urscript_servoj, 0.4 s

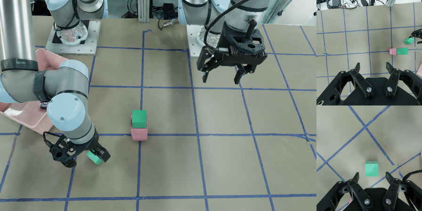R joints 97 -59 89 -120 -90 45, 639 -162 75, -1 0 -100, -62 -79 0, 87. L joints -92 -88 -96 -74 91 1, 523 227 337, 20 0 -98, -5 -100 -1, 87. Camera 865 17 797, -49 6 -87, 2 100 6
servoj([1.6897, -1.0327, 1.5456, -2.0972, -1.5745, 0.7796]) # right
rq_move(2) # right
servoj([-1.6025, -1.5338, -1.6708, -1.2987, 1.5796, 0.0213]) # left
rq_move(3) # left

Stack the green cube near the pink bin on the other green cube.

servoj([1.6914, -1.0106, 1.5465, -2.1179, -1.5740, 0.7934]) # right
rq_move(1) # right
rq_move(0) # left
